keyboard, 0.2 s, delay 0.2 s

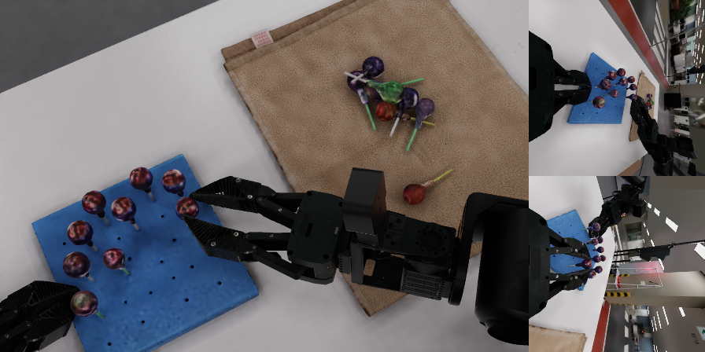R -76 671 261, -95 15 29, 30 9 95, 24. L -215 718 176, 52 62 59, 73 3 -68, 0. Camera 745, 0 91 41, 100 0 0

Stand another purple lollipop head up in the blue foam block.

R> a4 r4 w1 x24
